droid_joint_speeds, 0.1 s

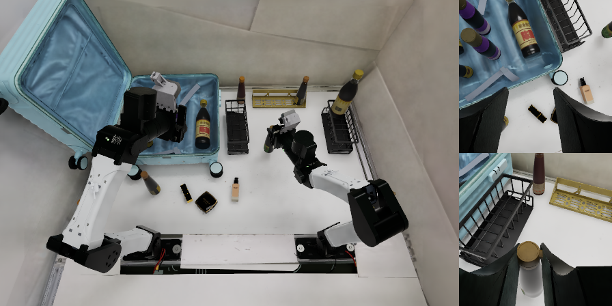R joints 23 83 37 40 0 0, 402 -133 178, 91 40 -11, 40 -92 0, 24. L joints -22 72 94 -57 1 0, 299 188 346, 76 -31 -57, -37 -93 0, 54. Camera -151 26 953, 50 0 -87, -1 -100 -1

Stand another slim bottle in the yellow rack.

[-0.02, 0.01, -0.03, 0.07, -0.06, -0.03, 1.00, 0.00, 0.00, 0.00, 0.00, 0.00, 0.00, 0.43]
